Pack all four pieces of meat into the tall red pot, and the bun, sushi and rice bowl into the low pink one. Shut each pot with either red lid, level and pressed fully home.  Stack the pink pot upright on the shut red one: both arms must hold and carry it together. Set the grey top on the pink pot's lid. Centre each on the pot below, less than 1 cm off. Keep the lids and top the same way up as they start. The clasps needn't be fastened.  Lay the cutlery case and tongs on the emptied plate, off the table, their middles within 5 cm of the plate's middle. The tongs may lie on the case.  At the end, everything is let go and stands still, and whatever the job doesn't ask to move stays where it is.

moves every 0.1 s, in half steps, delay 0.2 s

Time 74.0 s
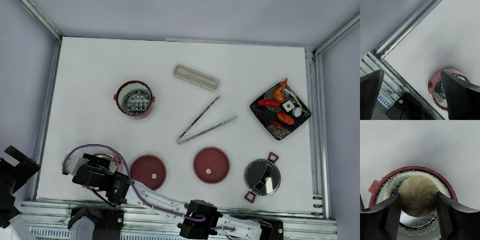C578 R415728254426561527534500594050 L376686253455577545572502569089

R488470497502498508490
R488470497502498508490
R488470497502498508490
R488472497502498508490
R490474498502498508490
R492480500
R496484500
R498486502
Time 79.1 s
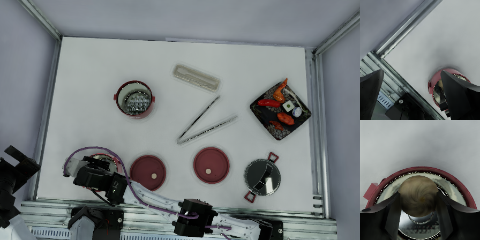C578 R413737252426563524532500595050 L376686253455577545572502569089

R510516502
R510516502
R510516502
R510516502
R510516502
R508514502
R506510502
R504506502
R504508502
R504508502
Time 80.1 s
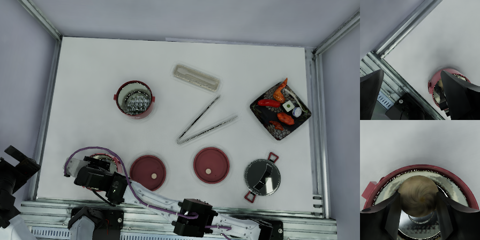C578 R413738252427564524532500595050 L376686253455577545572502569089

R504508502
R504506502
R504508502
R504506502
R504506500
R504506502
R504506502500500498518
R504506502500500498518
R504506502500500498517
R504506502
R504506502
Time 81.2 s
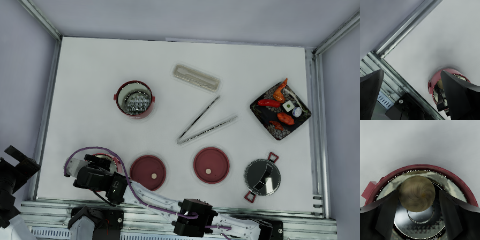C578 R413738252427564524532500595065 L376686253455577545572502569089

R504506502
R502504502
R502496502
R500488502
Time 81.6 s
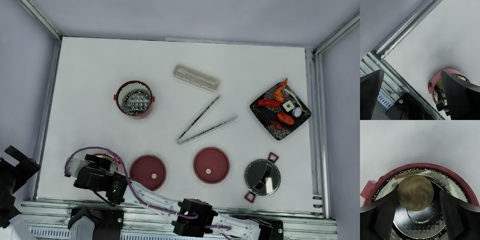C578 R414739252427564524531500595066 L376686253455577545572502569089

R500470502500500504500
R500454502502500506500
R502428502502500510500
R502404504505500514500
R514378509507500512500
R525352519508500510500
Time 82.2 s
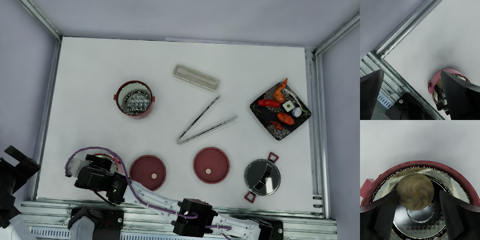C578 R414740251428565524531500595066 L376686253455577545572502569089

R547354528510498502500
R570372535510498494500
R572400539508500490500
R586430542507500484500
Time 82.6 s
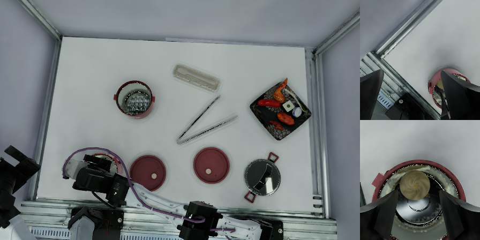C578 R417728252427564525530498595066 L376686253455577545572502569089

R592448540507498482500
R600458535507496478500
R602454537509496482489
R598446539511496487489
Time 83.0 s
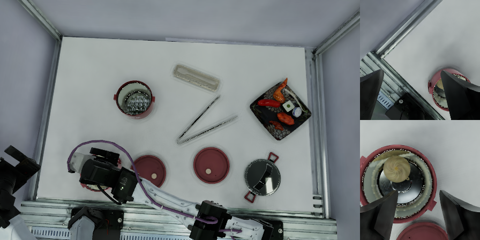C578 R428722258433569527530492595066 L376686253455577545572502569089

R598448539511496489491
R594450539512496491500
R590454542512496491500
R590462540510496492500
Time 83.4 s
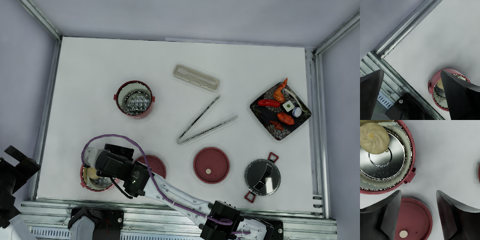C578 R443722263441575528527486595056 L376686253455577545572502569089

R590462540510496492500
R592464538508496492500
R590462538508496492500
R590464536508496492500
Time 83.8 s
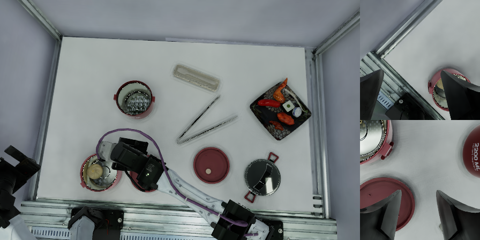C578 R457722269447579531526481595056 L376686253455577545572502569089

R590466534506496490500
R590472530506496490500
R592472530504496490500
R596474529504498490500
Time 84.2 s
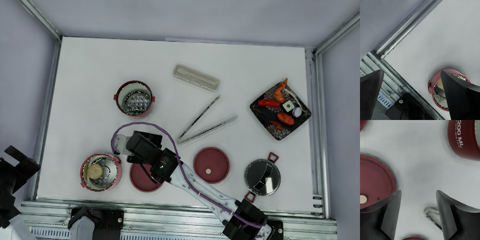C578 R470721276452581533524476594056 L376686253455577545572502569089

R594474529502498490500
R592474530502498490500
R591476528502498490500
R591480524499498488500
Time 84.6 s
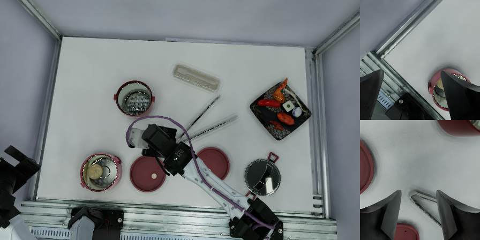C578 R483721282458584535523473593056 L376686253455577545572502569089

R593480523497498488500
R593480525497498488500
R593480523498498490500
R595482521496498490500
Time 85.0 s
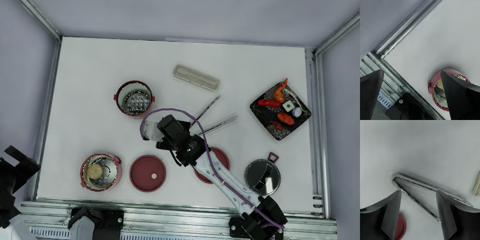C578 R497722288465587536523470593056 L376686253455577545572502569089

R593482519496498490500
R589480520496498490500
R589484520496500490500
R591484518494500490500
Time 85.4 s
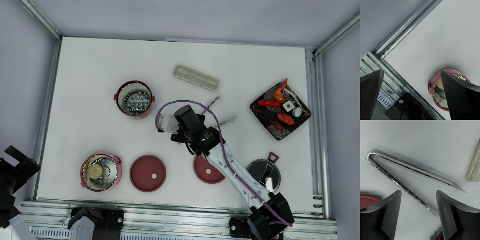C578 R511722294472589536522470593056 L376686253455577545572502569089

R591484520494500492500
R591484520492500492500
R589484522492500492500
R583484524492500492500
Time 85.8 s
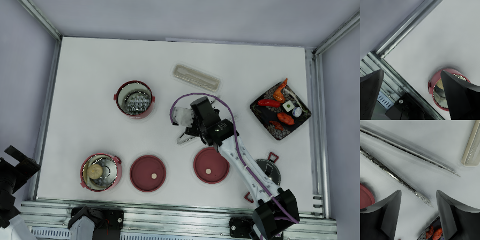C578 R525723299479591535523470593056 L376686253455577545572502569089

R581484528492500494500
R580490530492500494500
R581498528488500495500
R583502526486500493500
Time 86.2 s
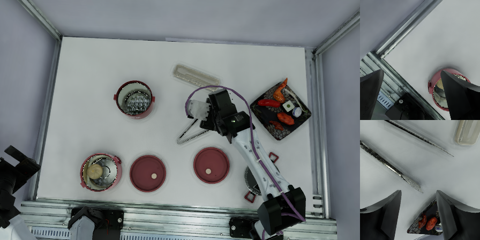C578 R539722304484593534524470593056 L376686253455577545572502569089

R583500528486498495500
R581500526486498495500
R583502524486498497500
R583502522486498497500
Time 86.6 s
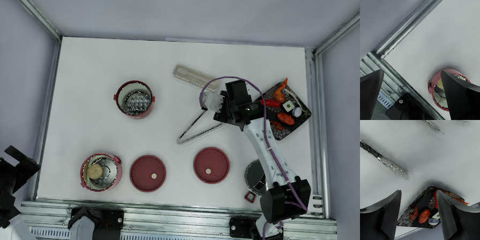C578 R552723310489595531524473593056 L376686253455577545572502569089

R581504520484498497500
R581504520484498499500
R577504520484498499500
R569506513484498501500
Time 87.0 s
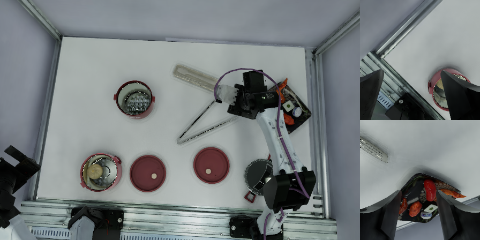C578 R566724316493596527525475594056 L376686253455577545572502569089

R550504504486498503500
R540502498486496503500
R530498497488496505500
R526498501490498504500
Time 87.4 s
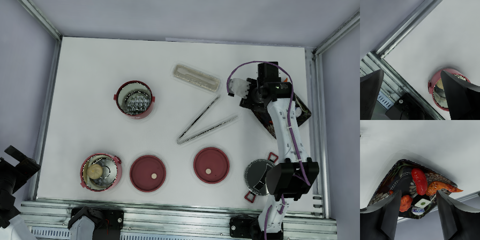C578 R577725321496597523525478594056 L376686253455577545572502569089

R526500497490498504500
R522500493488500505500
R518500493490500504500
R516498493490500504500
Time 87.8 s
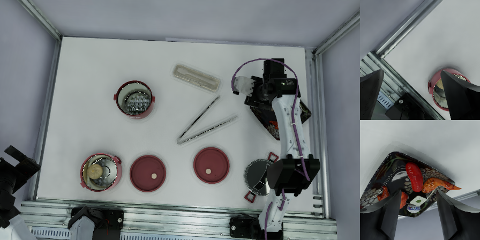C578 R581725323496598522524480595056 L376686253455577545572502569089

R516500491490500504500
R518498493490500504500
R515500489492500504500
R509500488492500506500
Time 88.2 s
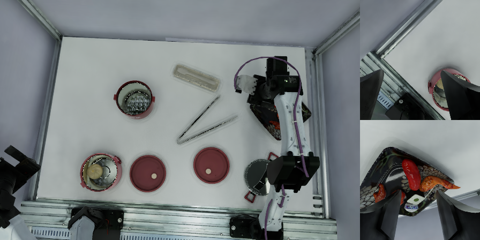C578 R584726324497598520523481595056 L376686253455577545572502569089

R503498484492500506500
R499498484492502506500
R499498486492502506500
R499498486494502506500
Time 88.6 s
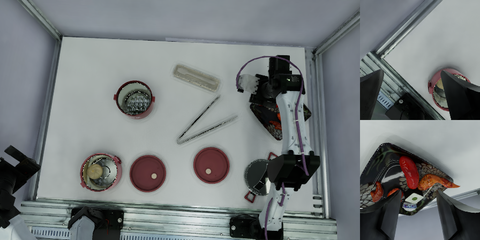C578 R585726325497598520523482596056 L376686253455577545572502569089

R499498488494502506500
R499498488494502506500
R499498488494502506500
R499498488494502506500
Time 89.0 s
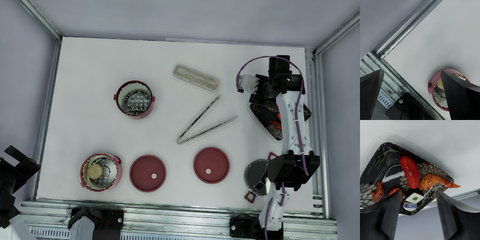C578 R585726325497598519523482596056 L376686253455577545572502569089

R499498488494502506500
R499498488494502506500
R499498488494502506500
R500498492
R498500494
R498500496
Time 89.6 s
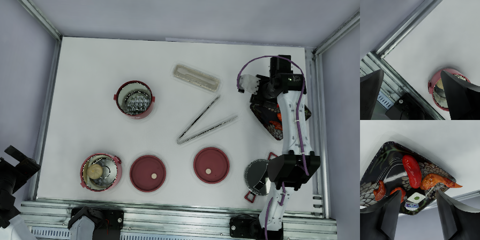C578 R586725324495598517524484596056 L376686253455577545572502569089

R498502498
R498500498
hold
hold
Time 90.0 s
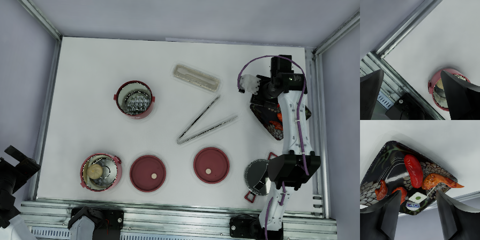C578 R586725323495598516524485596056 L376686253455577545572502569089

hold
R498508500500502500500
R498514500500506500500
R500534500500510498500
R500552500500514498500
R502566500500514498500
R504556506504514498500
R505546512508512496500
R505530514510510496500
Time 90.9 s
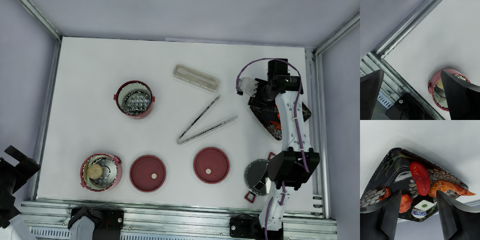C578 R585733321494599513528489595056 L376686253455577545572502569089

R503526512508508496500
R505518512508506496500
R504518510506506496500
R504522506504504496500
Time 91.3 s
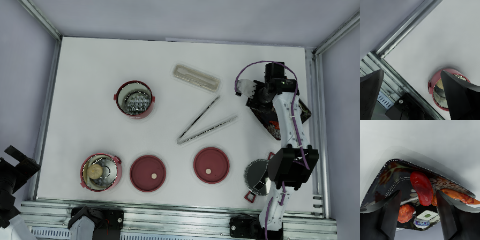C578 R585738322494599514530488594056 L376686253455577545572502569089

R504522502504504496500
R504526502
R504526502502500496500
R504516506
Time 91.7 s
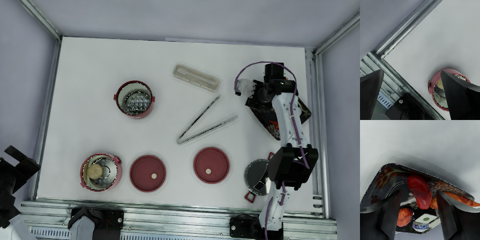C578 R585741323494599516531487594056 L376686253455577545572502569089

R504514504
R502514502
R502514500
R502512498
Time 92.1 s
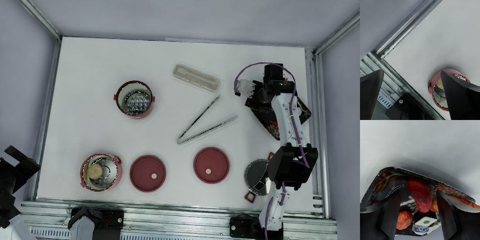C578 R585742323494598517531486594056 L376686253455577545572502569089

R504512498
R504512498
R502512498
R502512498
R502512498
R502512498
R504512498
R504510500
R504502502
R504500504
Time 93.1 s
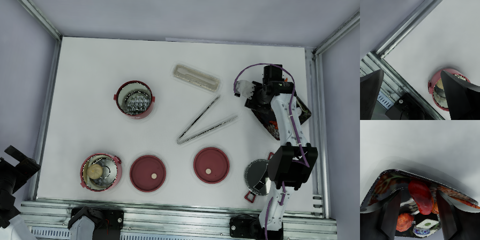C578 R585743323495599516531486594056 L376686253455577545572502569089

R504500502
R504500502
hold
hold
R504500502
R504500500
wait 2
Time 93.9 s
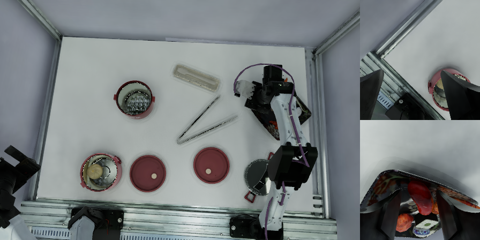C578 R586743323495598517531486594056 L376686253455577545572502569089

hold
R502500500500500500480
R502500500500500500480
R502498502502500500485
hold
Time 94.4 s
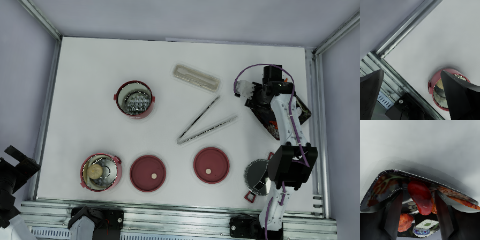C578 R586743323496599517531486594044 L376686253455577545572502569089

hold
R500496502
R500500502
R500506500
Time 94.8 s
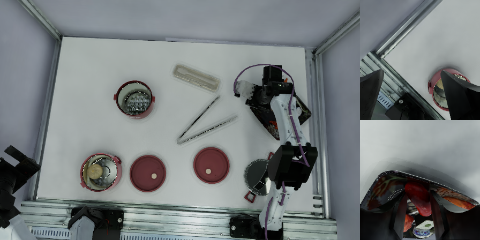C578 R586744323496599517531486594036 L376686253455577545572502569089

R500504500
hold
R500494504
R500494504
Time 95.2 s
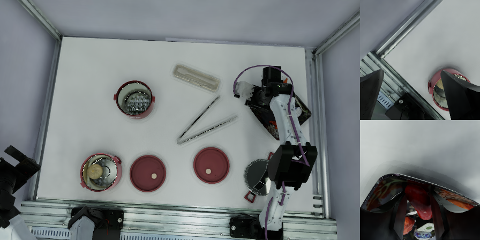C578 R586745322496599516531486594036 L376686253455577545572502569089

R500494504502500500464
R500494504502500500464
R498494502500500500473
R498494502500500500474
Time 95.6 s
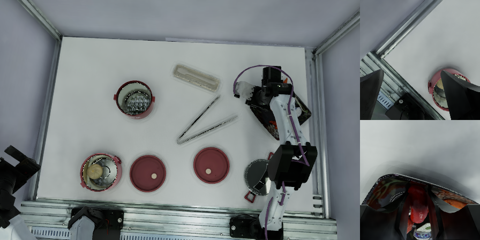C578 R586745323496599517531485594027 L376686253455577545572502569089

R498494502500500500474
R500494502
R500494502
R502494502
R500494502
R500494502
R500494502
R500494502
R500494502
R500494502
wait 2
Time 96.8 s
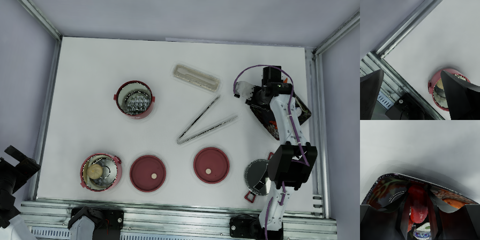C578 R586745323496598517531485594026 L376686253455577545572502569089

hold
hold
hold
hold
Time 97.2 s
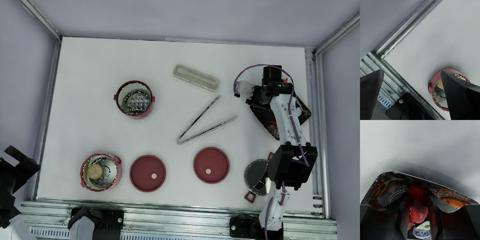C578 R586744323496599517531485594026 L376686253455577545572502569089

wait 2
R500494502
R500488502
R500474502
R500462500
R498444496
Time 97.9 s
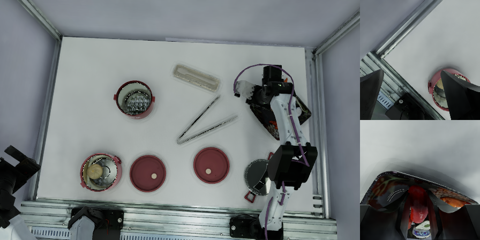C578 R586744323496598517531485594026 L376686253455577545572502569089

R496432494
R482424491502500502490
R469422489
R443428485506504504490
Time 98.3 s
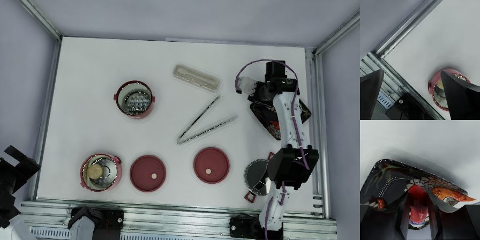C578 R586736325496598519531483594026 L376686253455577545572502569089

R415418490514504505490
R398422495518506507490
R394422493522506509490
R406430499522510509490
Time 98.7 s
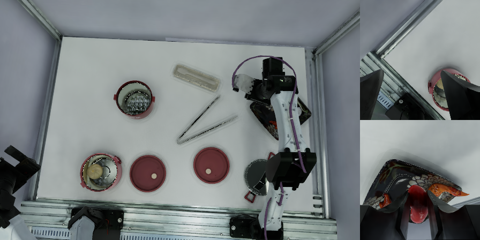C578 R579730324495598519531483594026 L376686253455577545572502569089

R414440500523512511490
R414442506525512513490
R416446506525512513490
R410440506527510515490
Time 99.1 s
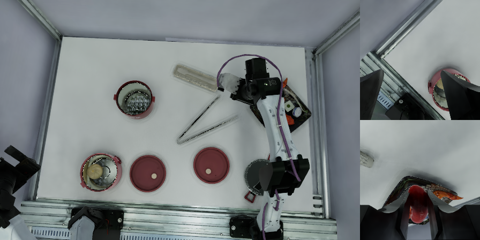C578 R564723323492596525532478592026 L376686253455577545572502569089

R406434509529510517490
R410434508529510517490
R408432508527512519490
R408432510527512521490
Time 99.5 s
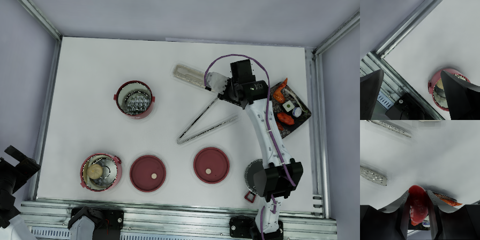C578 R551720323488594532535474590026 L376686253455577545572502569089

R410432510525512521490
R407426513527512523490
R405416517529512525490
R405414519529512527490
